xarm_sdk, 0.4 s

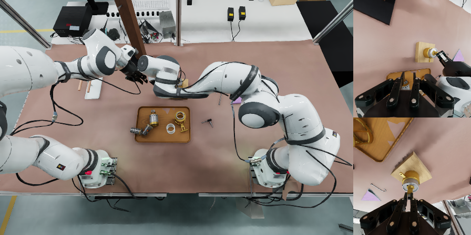R 507 25 167, 39 -40 -83, 68 73 -4, 11. L 446 221 225, 0 -40 -92, 1 -92 40, 28. Camera -53 17 935, 35 1 -94, -1 -100 -1
right.set_servo_cartesian([507.0, 25.2, 166.8, -177.4, 33.9, 138.8])
right.set_gripper_position(108)
left.set_servo_cartesian([446.1, 221.0, 225.1, 156.2, 0.1, 0.7])
left.set_gripper_position(269)

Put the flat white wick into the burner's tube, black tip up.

right.set_servo_cartesian([506.9, 23.8, 166.9, -177.5, 34.0, 138.6])
right.set_gripper_position(217)
left.set_servo_cartesian([446.1, 220.9, 225.2, 156.2, 0.1, 0.7])
left.set_gripper_position(271)
